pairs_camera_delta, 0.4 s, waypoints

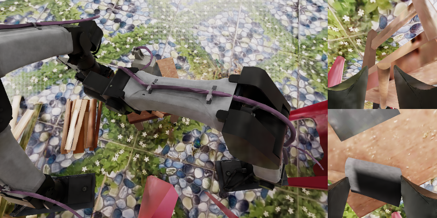R -69 -45 570, 17 -33 93, 97 24 -9, 75. L -209 -78 617, -4 33 94, 48 -82 31, 39. Camera 832, 4 -31 -95

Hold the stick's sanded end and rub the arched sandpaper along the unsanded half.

R: position x=+85 y=-31 z=-2 rotation rx=+0.8 ry=-3.1 rz=-2.8 grip=-40 | L: position x=+0 y=-5 z=-12 rotation rx=+1.2 ry=-0.2 rz=+0.1 grip=+2
